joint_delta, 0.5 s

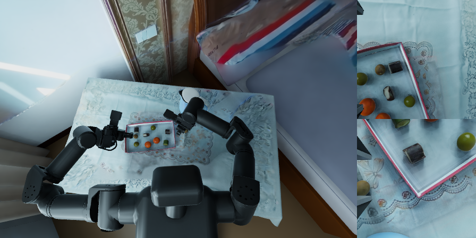R joints -61 -18 69 -87 -75 88 -17, 411 -27 71, 7 12 -99, 87 -50 0, 52. L joints -10 77 -14 -123 114 60 44, 371 308 173, 38 -10 -92, -26 -97 0, 107. Camera 64 -15 1219, 34 0 -94, -2 -100 -1

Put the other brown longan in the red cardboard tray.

R502477504535398478401501 L500500500500500500500499
